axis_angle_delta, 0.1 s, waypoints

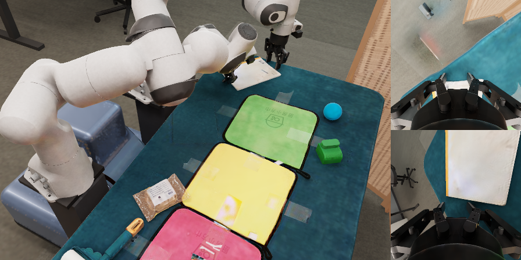R 184 451 30, -39 32 -86, 73 -46 -50, 59. L 341 645 15, -3 -3 -100, 83 -56 0, 55. Camera 653 -623 904, -34 61 -72, 87 48 0

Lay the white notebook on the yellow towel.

right position: 0.0 -0.1 0.0; rotation: -0.87 0.28 0.41 0.3; gripper: 6.0
left position: 0.6 0.4 -0.2; rotation: 0.61 -0.72 0.33 1.1; gripper: 5.5
